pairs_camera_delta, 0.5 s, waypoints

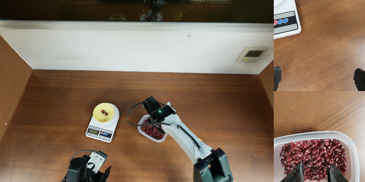R 116 168 848, 14 29 95, 76 58 -29, 24. L -162 328 741, 33 -9 94, 87 43 -26, 90. Camera 941, 0 -50 -87

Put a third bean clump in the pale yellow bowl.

R: position x=+4 y=+11 z=+9 rotation rx=-1.7 ry=+1.2 rz=+0.0 grip=+1 | L: position x=+0 y=+0 z=+0 rotation rx=+0.0 ry=-0.1 rz=+0.0 grip=+1
